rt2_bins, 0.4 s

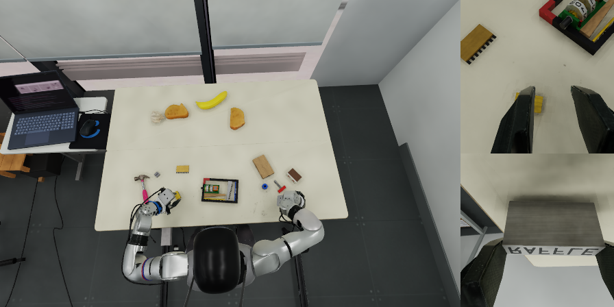R 184 -372 37, -12 -49 -86, 98 -22 -1, 70. L 253 191 86, 44 -57 -70, -80 -59 -2, 30. Camera 68 -35 1104, 35 -2 -94, -7 -100 0

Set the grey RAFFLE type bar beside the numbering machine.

0 147 148 146 138 125 152 74 152 126 123 126 126 169 0
